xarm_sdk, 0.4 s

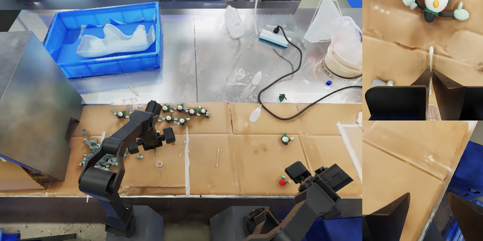R 127 -434 71, 26 -50 -83, -88 -48 1, 54. L 299 149 18, 0 -3 -100, 29 -96 3, 2. Camera -21 24 833, 48 1 -87, 1 -100 -1
right.set_servo_cartesian([126.6, -433.7, 70.9, 179.4, -34.3, -61.2])
right.set_gripper_position(529)
left.set_servo_cartesian([298.7, 148.7, 18.0, 178.1, 0.4, 17.0])
left.set_gripper_position(17)

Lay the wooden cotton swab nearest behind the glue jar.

right.set_servo_cartesian([126.5, -433.5, 70.8, 179.5, -34.3, -61.2])
right.set_gripper_position(527)
left.set_servo_cartesian([298.9, 148.9, 13.3, 178.4, 0.7, 17.1])
left.set_gripper_position(237)
